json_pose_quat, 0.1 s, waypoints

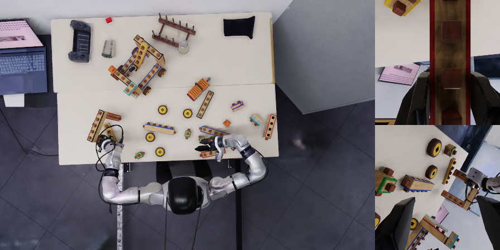R 195 -80 152, -7 87 -49, -42 42 80, 63. L 270 416 114, 35 59 -73, -88 46 -5, 31. Camera 240 -24 1505, 5 -1 -100, -9 -100 0
{"right": {"position": [0.195, -0.080, 0.152], "rotation": [0.077, -0.204, 0.839, 0.498], "gripper": 0.063}, "left": {"position": [0.270, 0.416, 0.114], "rotation": [0.329, -0.489, 0.790, 0.170], "gripper": 0.031}}

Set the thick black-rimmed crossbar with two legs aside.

{"right": {"position": [0.194, -0.080, 0.152], "rotation": [0.080, -0.204, 0.839, 0.497]}, "left": {"position": [0.269, 0.498, 0.107], "rotation": [0.382, -0.503, 0.733, 0.253], "gripper": 0.000}}
